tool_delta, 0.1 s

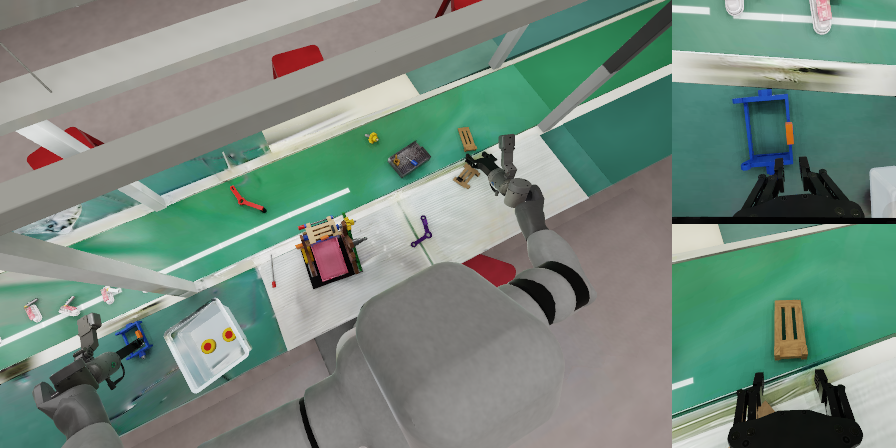R 529 979 568, -12 54 83, 99 0 15, 57. L -594 950 -87, -15 96 22, 83 0 56, 18. Camera 1014, 0 96 29, 100 0 0

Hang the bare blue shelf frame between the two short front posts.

R500500500500500500501 L496501516500500500499
